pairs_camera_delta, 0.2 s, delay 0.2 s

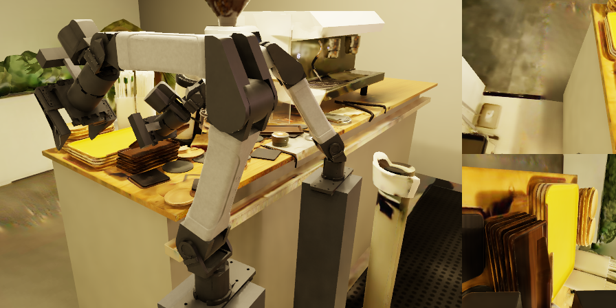R -225 -59 1151, -65 31 69, -40 -92 4, 9. L -319 -28 775, -63 44 64, 56 -30 77, 74. Camera 481, 0 -93 -36

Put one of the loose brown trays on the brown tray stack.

R: position x=-35 y=+5 z=+20 rotation rx=+0.9 ry=-0.7 rz=-1.1 grip=-9 | L: position x=+0 y=+0 z=+0
